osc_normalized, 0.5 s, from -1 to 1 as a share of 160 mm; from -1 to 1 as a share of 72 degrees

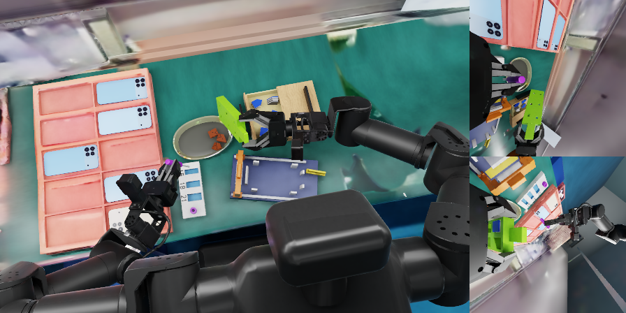R 387 54 208, 12 98 -13, 65 2 76, 76. L 326 260 171, 83 -39 -40, -20 -87 45, 15. Camera 65 122 1175, 25 -4 -97, -14 -99 0

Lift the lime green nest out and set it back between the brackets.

[-0.080, -0.164, -0.002, -0.086, -0.199, 0.053, -0.19, -0.379, -0.105, 0.003, 0.192, -0.007, 0.056, 1.00]
